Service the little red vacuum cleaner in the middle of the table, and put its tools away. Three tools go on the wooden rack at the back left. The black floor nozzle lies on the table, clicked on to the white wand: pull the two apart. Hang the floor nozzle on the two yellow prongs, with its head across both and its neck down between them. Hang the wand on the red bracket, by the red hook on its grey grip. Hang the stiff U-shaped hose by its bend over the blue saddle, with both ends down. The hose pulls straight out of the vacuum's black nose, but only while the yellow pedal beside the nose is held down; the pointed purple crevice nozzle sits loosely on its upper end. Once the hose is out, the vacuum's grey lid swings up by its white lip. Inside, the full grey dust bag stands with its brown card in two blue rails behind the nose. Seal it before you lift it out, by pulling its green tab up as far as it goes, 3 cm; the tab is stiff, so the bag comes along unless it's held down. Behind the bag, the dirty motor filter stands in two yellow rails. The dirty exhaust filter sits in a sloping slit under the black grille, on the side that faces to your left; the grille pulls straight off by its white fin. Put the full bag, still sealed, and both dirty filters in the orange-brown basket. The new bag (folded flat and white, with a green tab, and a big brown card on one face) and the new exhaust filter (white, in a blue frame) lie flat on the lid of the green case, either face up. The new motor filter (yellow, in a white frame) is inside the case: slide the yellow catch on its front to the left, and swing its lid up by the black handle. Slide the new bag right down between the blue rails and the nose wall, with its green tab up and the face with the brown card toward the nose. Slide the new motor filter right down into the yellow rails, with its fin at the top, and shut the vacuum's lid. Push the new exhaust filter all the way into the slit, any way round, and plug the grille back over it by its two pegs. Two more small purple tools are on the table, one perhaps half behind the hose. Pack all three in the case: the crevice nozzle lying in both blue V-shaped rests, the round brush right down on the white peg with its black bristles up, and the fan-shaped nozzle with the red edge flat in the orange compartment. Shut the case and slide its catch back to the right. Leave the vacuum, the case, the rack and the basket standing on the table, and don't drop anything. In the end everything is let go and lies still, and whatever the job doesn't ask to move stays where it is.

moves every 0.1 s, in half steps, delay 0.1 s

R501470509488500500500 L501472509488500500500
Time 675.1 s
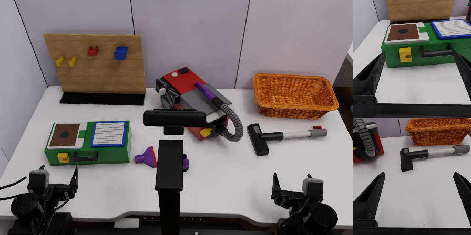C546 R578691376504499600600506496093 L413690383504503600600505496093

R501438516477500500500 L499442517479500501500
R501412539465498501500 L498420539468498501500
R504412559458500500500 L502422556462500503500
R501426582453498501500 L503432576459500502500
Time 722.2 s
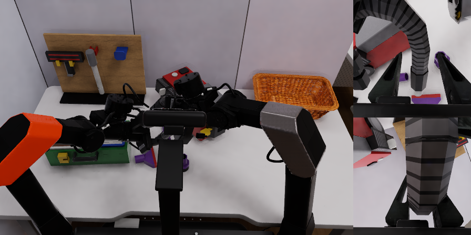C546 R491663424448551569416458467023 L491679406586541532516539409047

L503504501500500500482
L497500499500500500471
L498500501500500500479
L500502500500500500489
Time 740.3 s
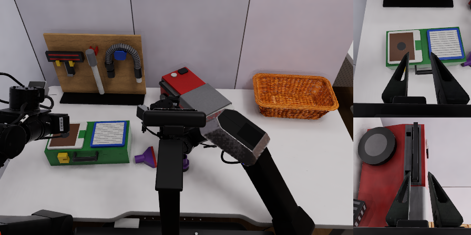C546 R493686454501511599516402511023 L415657400504557582600500496028

hold
hold
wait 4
R497506518
R493510535499500503500
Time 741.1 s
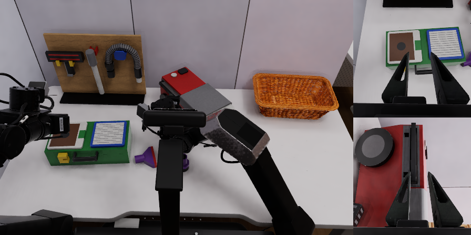C546 R492686455500511599516402511023 L415657400504557582600500495028

R494516544
R495520541
R495518534
R501516532
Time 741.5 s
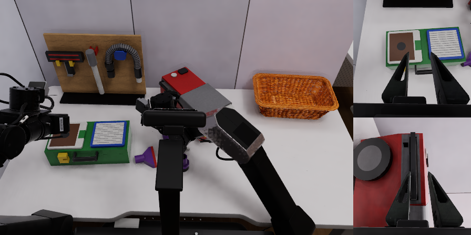C546 R491687463500511599518402511023 L415657400504557582600500495028

R503512520497500499478
R499508506497500499478
R499502498500500500490
R499498498501500502493
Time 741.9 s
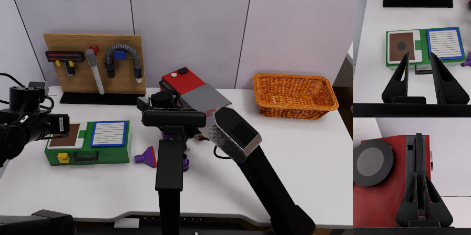C546 R491689465500512599516402512008 L415657400504557582600500495028

R499498498500500500493
R499498498500500500493
R485496488
R470492479501498502493
R461488472
R451488467
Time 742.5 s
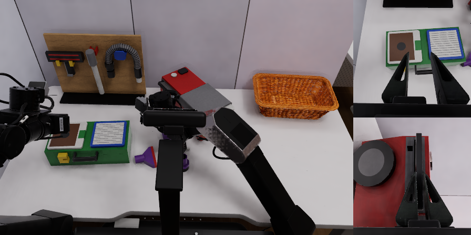C546 R488688463500512599516402512008 L415657400504557582600500495028

R446486466
R442486463
R441486461
R441486461
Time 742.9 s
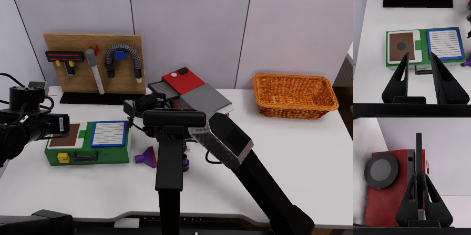C546 R479686456500512599516402512008 L415657400504557582600500495028

R446488466
R448490469500500500493
R468496482
R484502493
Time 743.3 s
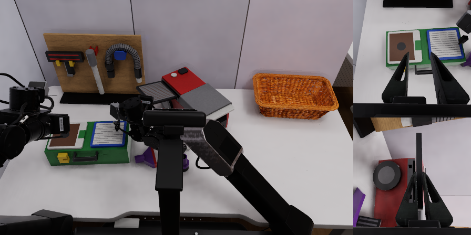C546 R470683451500512599517402511008 L415657400504557582600500495028

R497504499
hold
hold
hold
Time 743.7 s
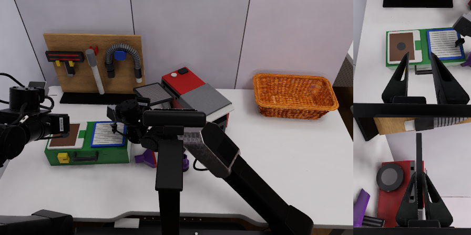C546 R469684451500512599516402512008 L415657400504557582600500495028

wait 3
R524464497493496497493 L526508505507510507500
R549430495486490492493 L551518511515520517500
R581392483480484491493 L594532515521538527500
R604374471477482493493 L614540521527544535500
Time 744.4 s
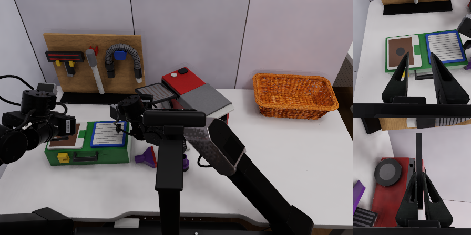C546 R477676448492526596506404526008 L425659403506546589598515486028

R618382448476484496493 L626544521530548538500
R624396435476486499493 L625548519530546538500
R630420433473492502493 L609546517528540534505
R639434440473498505493 L599544516526534534505
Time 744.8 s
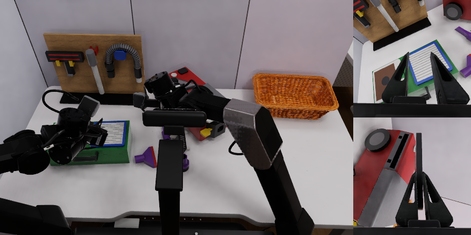C546 R496663438485543589500410543008 L444664407522529593586540468030

R646452454472508512493 L596544518526532534500
R648464465474514519493 L595544521526532534500
R649478485475524525493 L599548523528532537500
R650488499476532529493 L601552527529532539500
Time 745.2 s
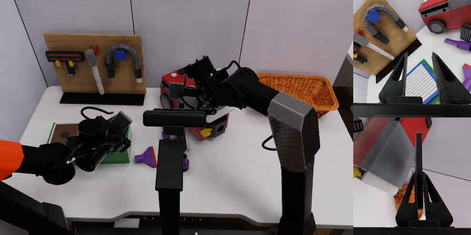C546 R523659432486559580515422560008 L462668411537514592567564464032

R646496522480542536493 L614562528531538542500
R640502536482548539493 L622568530534540547500
R636510540486552542493 L625572535537540548500
R634514541491554543493 L629572537536540546500
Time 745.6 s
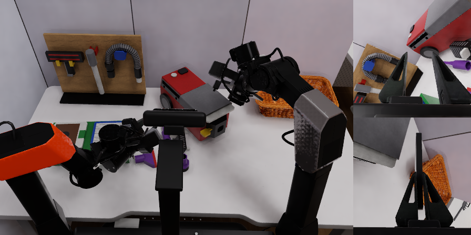C546 R550660438493567574554440559008 L485675415560503580535589471032

R633516547495552545493 L628570538536538546500
R632520553497550544493 L625570538536538546500
R631520560500546545493 L605556533530534538500
R627522565504542545493 L587542531525526529500
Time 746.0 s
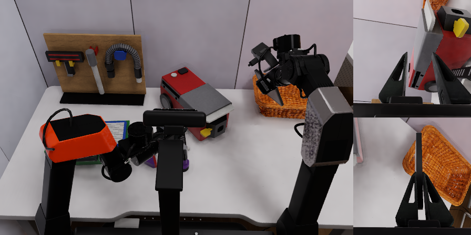C546 R575661448496565576587465535008 L509683420579503561503600492032

R630520572509540544493 L548526520512514516500
R625518576512534542493 L516516511501504506500
R629520571514530538493 L501512506
R633524563516526537493 L499506506
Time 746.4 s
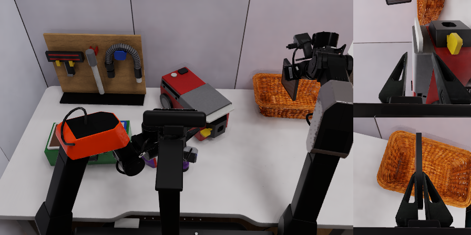C546 R599661461497556583599492509008 L515686422582505557496600497032

R640526547518522533493 L498504504
R644526535518522529493 L499504503
R636538519511518526493
R628544510509514525493
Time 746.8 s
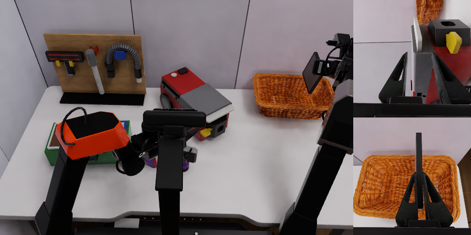C546 R626664467498544590599514495008 L515686423582505557495600497032

R589572503494508518493
R555596501480502510493
R514604503474494507493
R498598508475492506493
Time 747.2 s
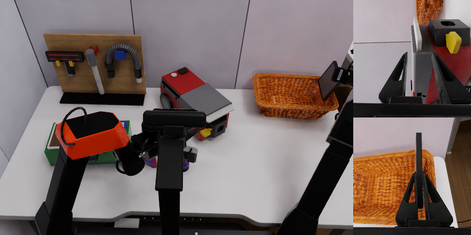C546 R638676467497551586597521491008 L515686423582505557495600497032

R494572506486494504493
R493548504494496501493
R494524501498498501514
R497516502498498501505
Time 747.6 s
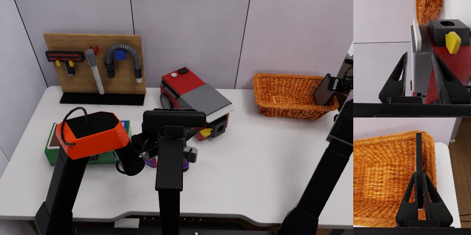C546 R638687467495556583597522491009 L515686423582506557495600497032

R497508502500498500514
R496508500500498500509
R496508500498498501507
R496506500
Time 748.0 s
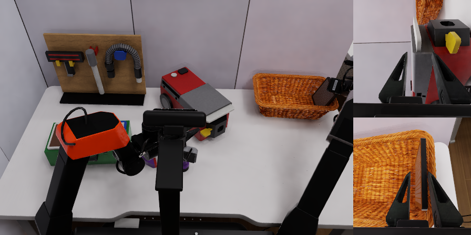C546 R639687468495556583597522491023 L515686423582506557495600497032

R496506500
R496506500
R496504500
R497502502
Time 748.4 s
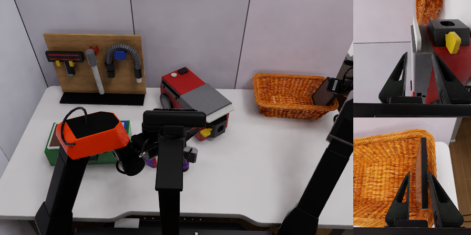C546 R638687467495556583597521491023 L515686423582506557495600497032

R498502501
R497504499
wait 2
R506476480502502499500 L520502506503502493500
R510452459 L543504509507504489500
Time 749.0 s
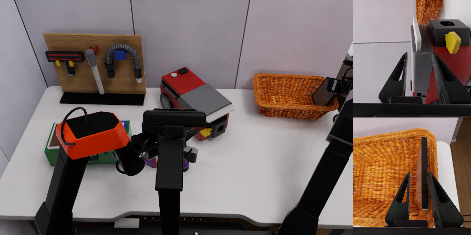C546 R638687467494556582597522492023 L516686423582504557497600498032

R506438449 L549510514505504492500
R509436447 L546516516501504497500
R504456469 L539508518
R503476486 L538506519
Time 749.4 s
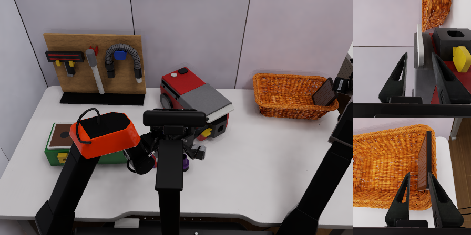C546 R638678459494556583597522492023 L524686427583499555501600501032

R504490495 L521470511483500487479
R505498497 L507434503465500474479
R505498497 L491402508456500464488
R505498497 L483384515456498459500
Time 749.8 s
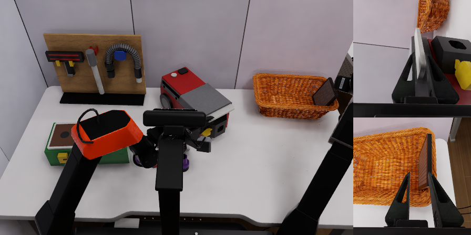C546 R637677459494556583597522492023 L526683429583504555511596476013

R505498497 L477376524455498457500
R503500498 L472378531455498457500
L464386541455496457500
L458396550453496459500
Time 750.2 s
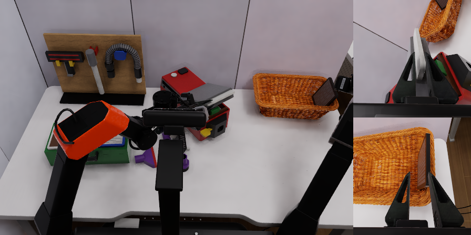C546 R638677458495556583597522492023 L524666433585502553534575443013

L453410557454496460500
L450420564452494461500
L450442571451494462500
L450460576450494465500
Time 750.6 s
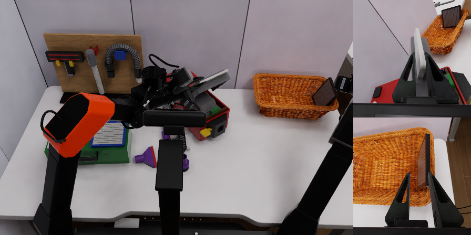C546 R638677458495556583597522492023 L517653443585500553549537421013

L448474579448496466500
L446480580448496466500
L444492584448494466500
L444502584448496466500
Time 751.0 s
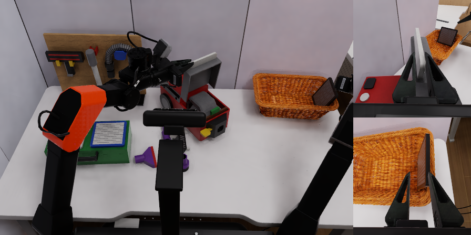C546 R638677458495556583597522492023 L507648456585499553553491415013

L451514577454496472500
L458520569459496476500
L469522552468496480500
L476522541476496484500
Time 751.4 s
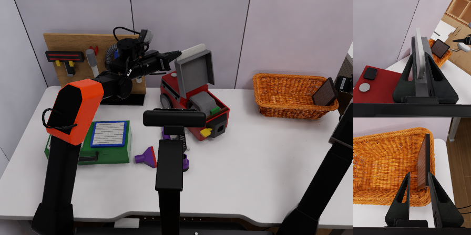C546 R638677458495556583597522492023 L499649468584499555549458424013

L481524533477498486500
L482524532477500486500
L486520523486500492500
L494514513
